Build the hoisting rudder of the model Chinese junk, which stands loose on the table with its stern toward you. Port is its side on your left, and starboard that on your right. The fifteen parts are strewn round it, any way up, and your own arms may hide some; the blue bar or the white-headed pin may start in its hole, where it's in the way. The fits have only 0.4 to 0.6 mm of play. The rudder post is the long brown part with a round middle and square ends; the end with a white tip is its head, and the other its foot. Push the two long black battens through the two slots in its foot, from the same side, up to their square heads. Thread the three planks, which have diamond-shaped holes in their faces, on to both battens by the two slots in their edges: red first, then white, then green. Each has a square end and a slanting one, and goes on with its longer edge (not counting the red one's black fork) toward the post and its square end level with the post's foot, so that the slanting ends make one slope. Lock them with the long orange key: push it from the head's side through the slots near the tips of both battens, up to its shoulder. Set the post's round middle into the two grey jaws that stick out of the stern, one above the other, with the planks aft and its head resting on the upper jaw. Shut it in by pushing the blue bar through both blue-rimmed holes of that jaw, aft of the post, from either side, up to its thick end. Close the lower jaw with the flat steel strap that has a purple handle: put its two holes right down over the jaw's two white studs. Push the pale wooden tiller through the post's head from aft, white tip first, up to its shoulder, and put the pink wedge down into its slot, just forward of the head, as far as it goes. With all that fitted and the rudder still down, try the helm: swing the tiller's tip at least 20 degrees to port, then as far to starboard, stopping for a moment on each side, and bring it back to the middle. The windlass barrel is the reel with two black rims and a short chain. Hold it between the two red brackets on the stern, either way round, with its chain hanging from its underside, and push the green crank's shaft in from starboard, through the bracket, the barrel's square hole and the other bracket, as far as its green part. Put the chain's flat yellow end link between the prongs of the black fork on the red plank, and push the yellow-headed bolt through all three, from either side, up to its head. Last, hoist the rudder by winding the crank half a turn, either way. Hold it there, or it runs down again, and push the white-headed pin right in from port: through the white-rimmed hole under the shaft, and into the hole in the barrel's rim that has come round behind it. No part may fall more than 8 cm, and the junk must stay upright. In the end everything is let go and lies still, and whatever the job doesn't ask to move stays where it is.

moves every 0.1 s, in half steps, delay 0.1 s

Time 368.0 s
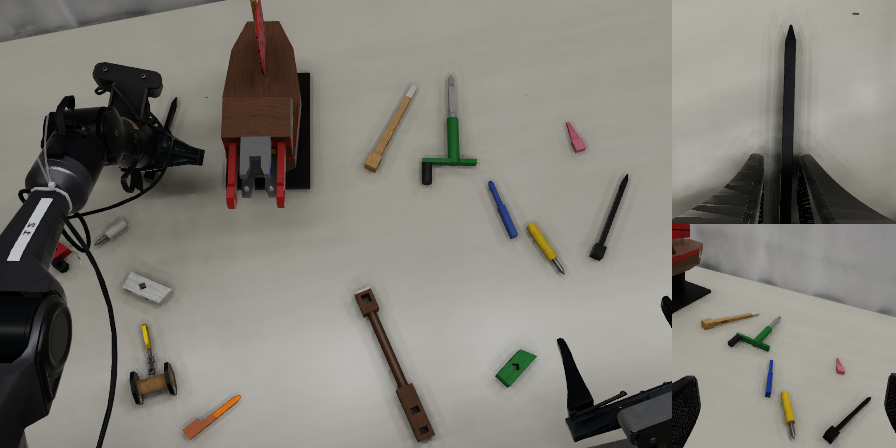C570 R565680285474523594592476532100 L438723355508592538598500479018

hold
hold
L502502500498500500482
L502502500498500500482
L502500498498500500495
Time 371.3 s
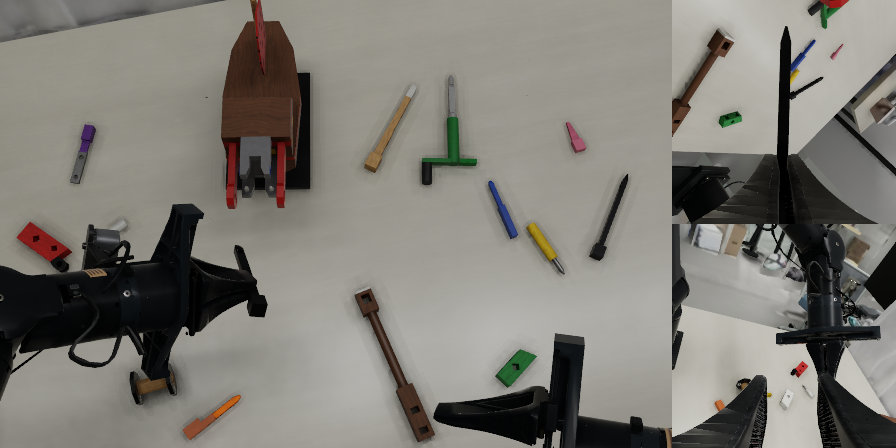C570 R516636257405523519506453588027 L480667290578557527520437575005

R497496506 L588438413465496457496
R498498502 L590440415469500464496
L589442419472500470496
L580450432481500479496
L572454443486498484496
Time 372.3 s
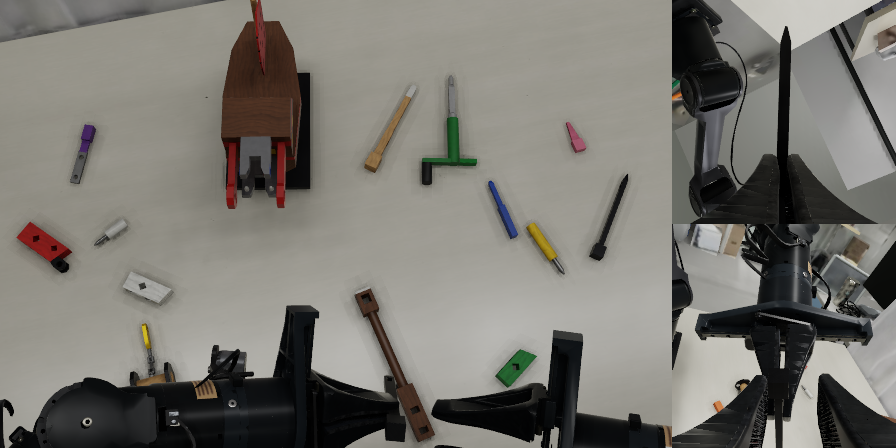C570 R516636257405523519506453588027 L509651263592538510509454589005

L499488510503494496495
L499488510502494498495
L499490510
L499492508
L499496504
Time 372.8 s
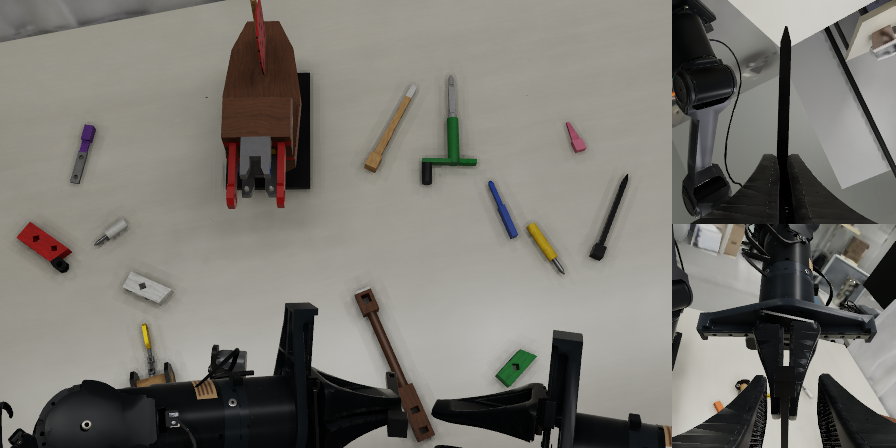C570 R516636257405523519506453588027 L509649264592537513506454589005

hold
hold
hold
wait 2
R490504503
R481510506500498502500
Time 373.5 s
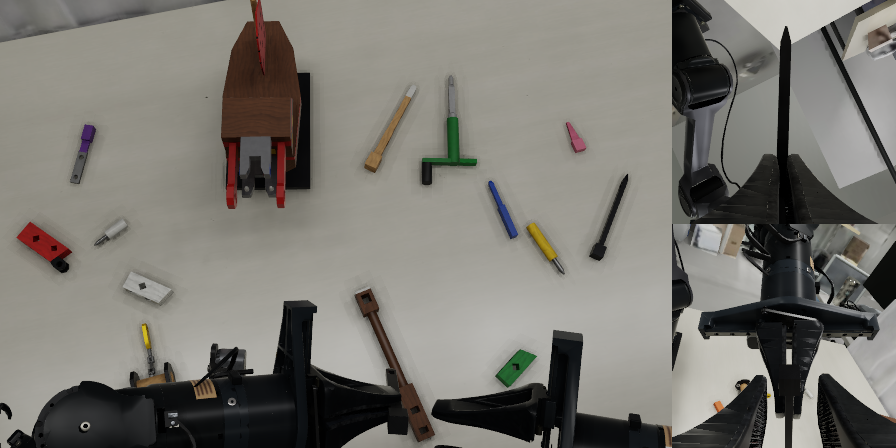C570 R516636257405523519506453588027 L509649264592536513505454588005

R475512509
R477514509
R479514507
R487512504
R487512504
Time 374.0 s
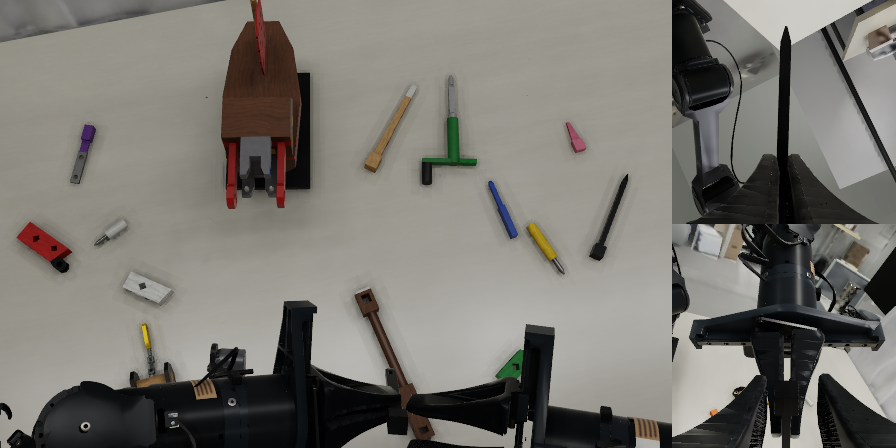C570 R511636258404522518506452588027 L509649264592537513506453588005

R488512502
R485512504
R485512504
R489512505
R496510503
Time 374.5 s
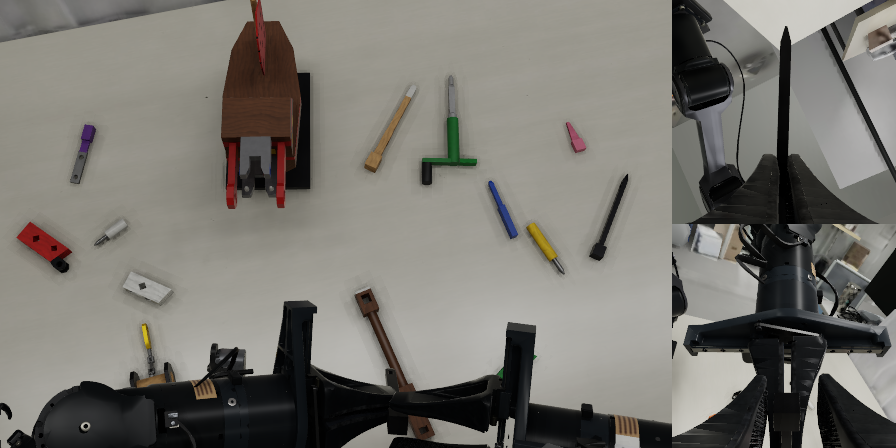C570 R508637259404522518506453588027 L509649264592537513506453588005

R500510502
R500510500
R500508500
R500508500
R500508502
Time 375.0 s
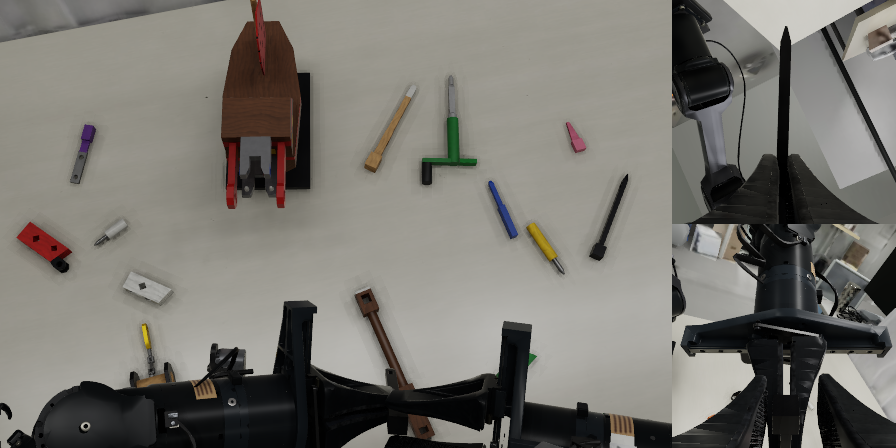C570 R508637259404522519506453588027 L509649264592537513506453588005

R500508502
R500504500
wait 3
R502504500
R502506500
R502506500
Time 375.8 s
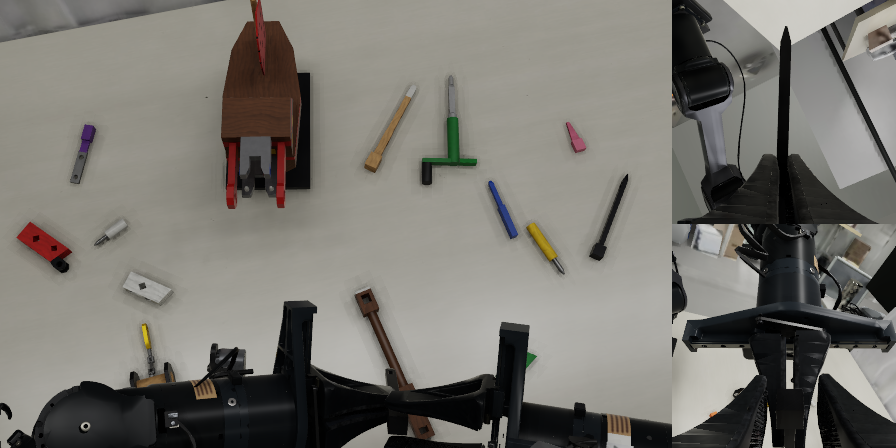C570 R508639259404523518506453588027 L509649264592537513506453588005

hold
hold
hold
hold
hold
